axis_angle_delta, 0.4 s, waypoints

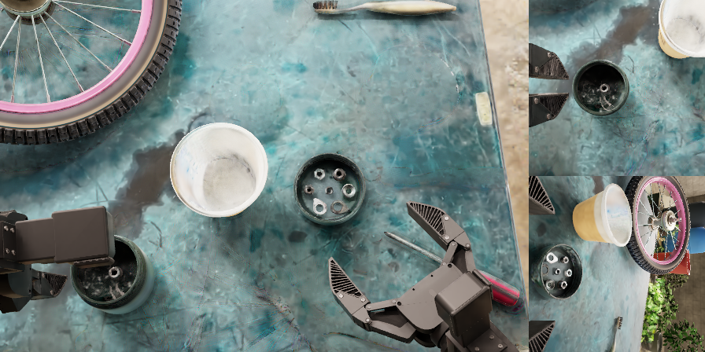R 311 -147 77, 84 40 -37, 43 -90 0, 108. L 311 205 134, 6 -8 -99, -100 6 -7, 18. Camera 149 -30 871, 29 -1 -96, -18 -98 -4

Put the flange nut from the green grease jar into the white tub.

right position: 4.2 1.8 -3.7; rotation: 0.36 -0.84 0.41 1.2
left position: 0.0 -4.4 -3.5; rotation: 0.63 0.23 -0.74 7.7; gripper: 1.7
